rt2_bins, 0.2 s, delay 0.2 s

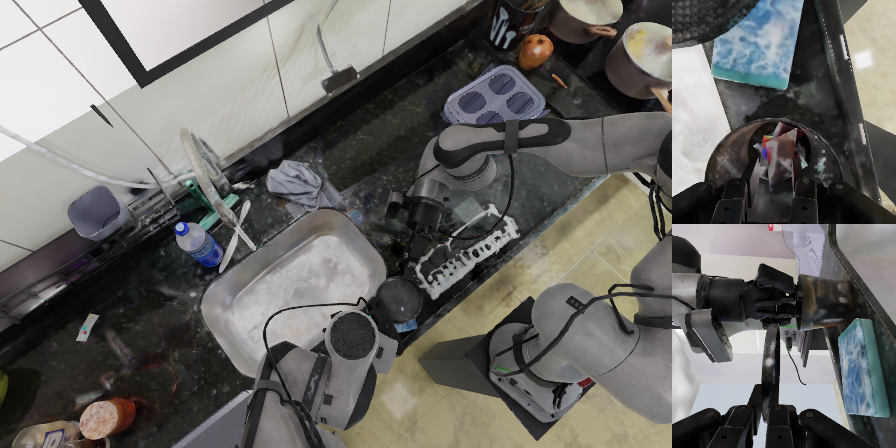R 299 -196 125, -56 82 -3, 2 -3 -100, 10. L 264 3 60, -1 0 -100, -97 26 0, 31. Camera 254 44 1027, 25 -19 -95, -61 -80 0

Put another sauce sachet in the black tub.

0 128 128 128 128 128 128 255 127 128 145 128 128 128 165
